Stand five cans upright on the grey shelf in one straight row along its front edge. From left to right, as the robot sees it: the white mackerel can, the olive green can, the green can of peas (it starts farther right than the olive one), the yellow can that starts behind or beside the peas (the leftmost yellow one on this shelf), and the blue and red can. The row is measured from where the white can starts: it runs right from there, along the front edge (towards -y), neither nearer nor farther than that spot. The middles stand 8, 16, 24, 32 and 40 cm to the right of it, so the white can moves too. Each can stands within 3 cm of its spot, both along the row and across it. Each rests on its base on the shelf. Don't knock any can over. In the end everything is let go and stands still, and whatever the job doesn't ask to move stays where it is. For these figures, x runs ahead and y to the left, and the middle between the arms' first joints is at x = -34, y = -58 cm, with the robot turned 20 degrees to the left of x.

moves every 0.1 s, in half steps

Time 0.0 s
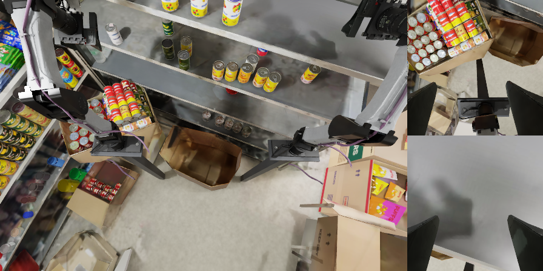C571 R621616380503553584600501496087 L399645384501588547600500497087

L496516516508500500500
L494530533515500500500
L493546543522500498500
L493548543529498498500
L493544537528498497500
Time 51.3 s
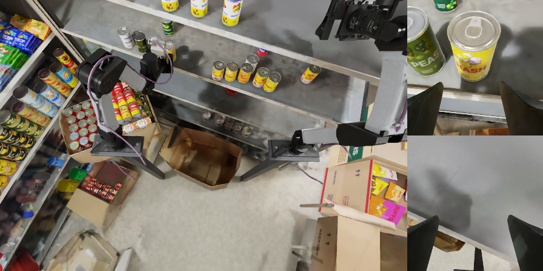C571 R601618379495557582600501505087 L456707424524524594597502475071

R477508490500510500500 L479458454503498489508
R470508488500508500500 L464460452501500481508
R458508484500506500500 L457450441501502475505
R450508483500508500500 L449444450503506464505
R443510480502508499500 L446446455501508456505
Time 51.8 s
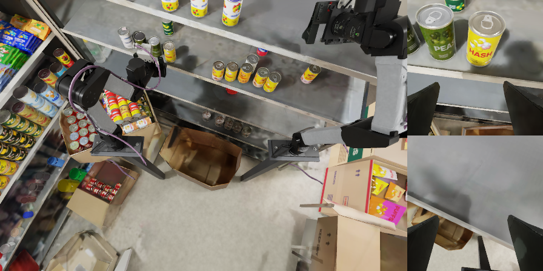C571 R588619376492557582600500509087 L446698413526519595596490475082

R462508490502512499500 L464464466497510466500
R461512492502514499500 L479470475494512464500
R450516493502512499500 L484476479491512461500
R453514494502510499500 L485484481491510465500
R451518497504514499500 L489486482489510466500
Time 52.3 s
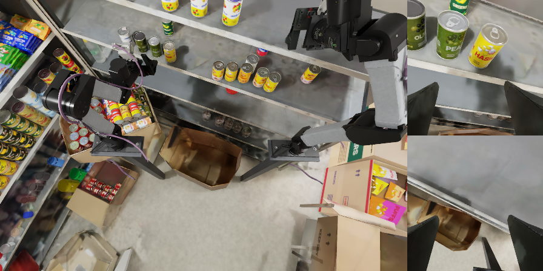C571 R576620373491555583599501511087 L439692410532514594591469474083

R443518497506512498500 L489486484489510466500
R433520498506512498500 L486484485488508464500
R430522502508514498500 L488484487488508464500
R429524505508514498500 L490486486488508464500
R431522506510514499500 L490488486486508464500
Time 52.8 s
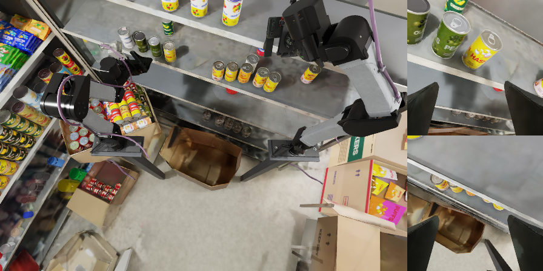C571 R559625371492554584599498511087 L434690409536512592582449474083

R452512507511514501500 L494490487490506472500
R451514509511512503500 L495486489490506472500
R442518514513512503500 L491486490490506472500
R429528513512512499500 L486482494489506468500
R447528510509510495500 L492484494493506475500
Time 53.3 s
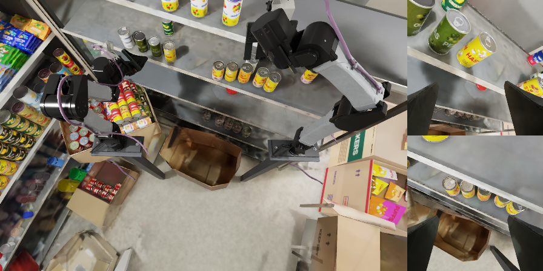C571 R546629372494550587600498508087 L431688408539511591572434477083

R446530515510510497500 L495482495493506473500
R445526517513510501500 L493484498490506472500
R434536518512510499500 L487486499487504468500
R450536514509510494500 L492486502491504475500
R451540518509510494500 L493486504491504474505
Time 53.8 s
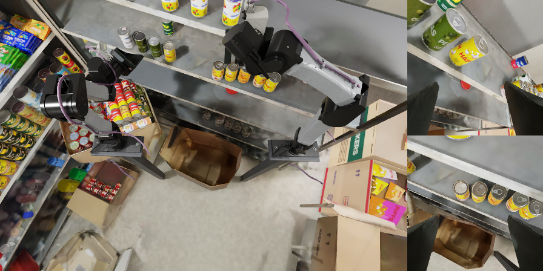C571 R533636375497546589600497505087 L428687407542510590560422481084

R448538522510510499500 L491482506490506472505
R438542525513510501500 L486482508487504468500
R455536518510508497500 L490480509491504475500
R457544518509508494500 L492478508493504475500
R454548523509508495500 L488478509493506473500
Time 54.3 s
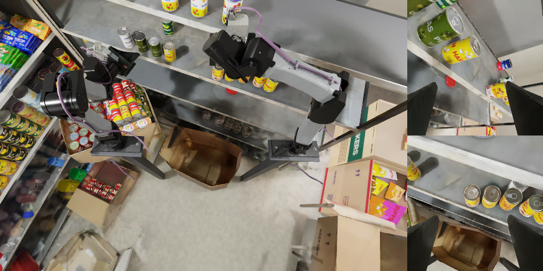C571 R523643378499543590600498502087 L426685407544509589548413485086

R445556527509508495500 L484478511490504470500
R460548519509508494500 L490482509491504475500
R462550521509508494500 L492480508492504477500
R459548524510508497500 L488482509491504475500
R452560530510508497500 L485480512491504474500
